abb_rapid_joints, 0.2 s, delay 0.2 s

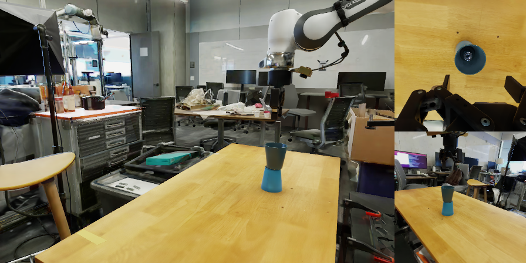R joints 54 -27 -59 -135 -26 118 5, 458 -73 264, 0 1 -100, -8 100 1, 87. Camera 249 816 400, 50 -84 -21, -86 -51 0
MoveAbsJ [54.0,-26.7,-58.6,-134.6,-25.7,118.0,5.4], vmax, fine, tool0;
g_MoveTo 87.5;

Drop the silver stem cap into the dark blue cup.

MoveAbsJ [54.0,-27.0,-58.4,-134.6,-26.2,117.7,6.0], vmax, fine, tool0;
g_MoveTo 87.6;
